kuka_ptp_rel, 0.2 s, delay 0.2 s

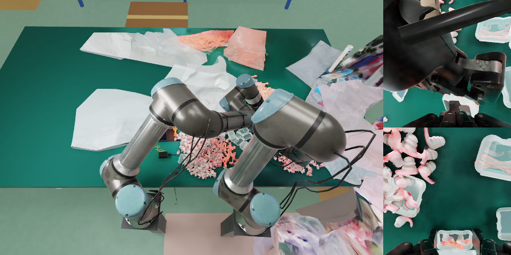R joints 55 -73 139 -178 -77 -31, 495 -363 15, 42 -2 -91, 3 100 0, 53. L joints 39 -44 83 -152 -116 -57, 515 -359 48, -12 -55 -82, -5 83 -55, 0. Camera -154 31 1078, 49 1 -87, 5 -100 2

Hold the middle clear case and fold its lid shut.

R: GRIP(46.6)
L: PTP_REL {A1 -0.02, A2 -0.05, A3 0.02, A4 0.02, A5 0.00, A6 -0.02}
L: GRIP(0.1)
